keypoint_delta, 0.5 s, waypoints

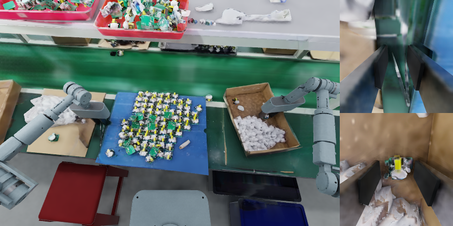R 528 789 413, -1 100 10, 99 0 11, 52. L -379 803 378, 0 100 1, 100 0 -5, 29. Base. Head 0 62. Camera 815, 0 88 47, 100 0 0

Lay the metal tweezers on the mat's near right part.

R500500500504500501496500500 L503500469497500506506501496 B500500500
